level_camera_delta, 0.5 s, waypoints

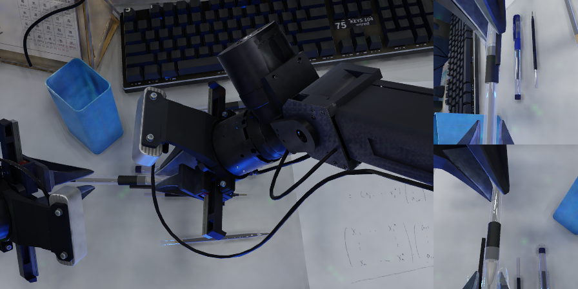R -91 618 334, -77 64 2, 3 0 100, 14. L -182 620 335, 69 47 55, -2 77 -63, 14. Camera 715, -5 85 52, 100 6 0

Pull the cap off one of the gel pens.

R500500500500500500486 L499501500500499501486
